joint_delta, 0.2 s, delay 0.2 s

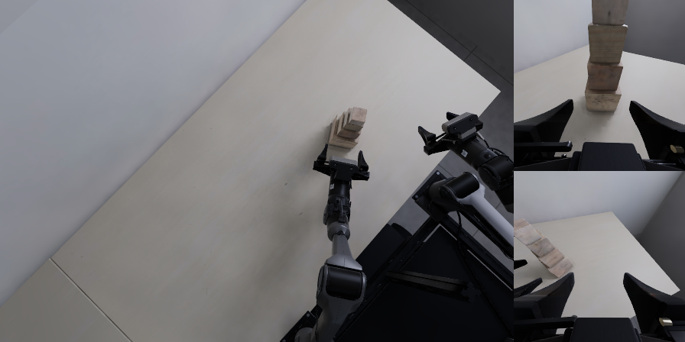R joints -16 27 -24 -6 41 5, 174 -370 221, 73 -27 -63, -33 -94 2, 83. L joints -57 126 -67 2 -30 -2, 304 -171 94, 49 -77 -40, -85 -53 1, 99. Camera 297 211 1321, 12 -13 -98, -71 -70 0

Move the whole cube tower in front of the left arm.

R500500500500500500501 L492561419485520509501
